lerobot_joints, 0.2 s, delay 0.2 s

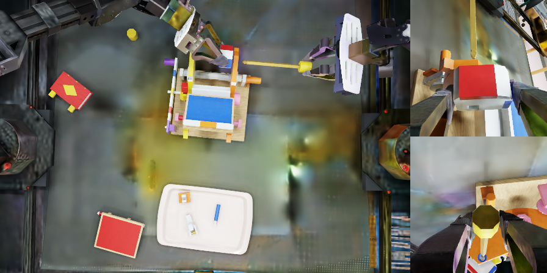R joints -55 -17 46 37 49 110, 178 -214 122, -5 50 -86, -99 7 10, 22. L joints 43 30 5 -83 63 65, 196 -34 130, -46 -82 -34, -63 3 77, 45. Camera -6 -4 846, 4 1 -100, 1 -100 -1
{"right_j1.pos": -55.2, "right_j2.pos": -17.4, "right_j3.pos": 46.2, "right_j4.pos": 36.5, "right_j5.pos": 48.9, "right_j6.pos": 109.7, "right_grip.pos": 35, "left_j1.pos": 42.8, "left_j2.pos": 30.0, "left_j3.pos": 5.2, "left_j4.pos": -83.2, "left_j5.pos": 62.6, "left_j6.pos": 64.6, "left_grip.pos": 71}

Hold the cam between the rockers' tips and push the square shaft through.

{"right_j1.pos": -55.2, "right_j2.pos": -16.9, "right_j3.pos": 46.2, "right_j4.pos": 36.7, "right_j5.pos": 48.9, "right_j6.pos": 109.7, "right_grip.pos": 0, "left_j1.pos": 42.7, "left_j2.pos": 30.1, "left_j3.pos": 5.8, "left_j4.pos": -84.0, "left_j5.pos": 62.7, "left_j6.pos": 65.4, "left_grip.pos": 0}
